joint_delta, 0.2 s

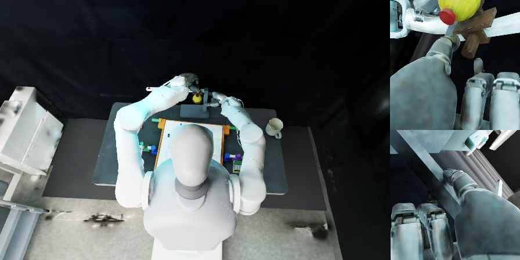R joints 85 -17 -21 32 -46 0 18, 659 -69 129, 7 71 -70, -100 9 0, 23, tips -45 -81 198, -43 -113 198, -24 -78 97, -3 -79 92, 16 -86 81. L joints 110 -15 -23 61 -53 1 -23, 654 -12 286, 18 -37 -91, 98 17 13, 39, tips -48 75 195, -46 124 196, -24 80 99, -4 81 93, 14 86 82. Camera -173 -13 1281, 47 1 -88, 2 -100 1

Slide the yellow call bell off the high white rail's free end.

R500500500500500500500489t500500500i500500500 L488503496495495488505498
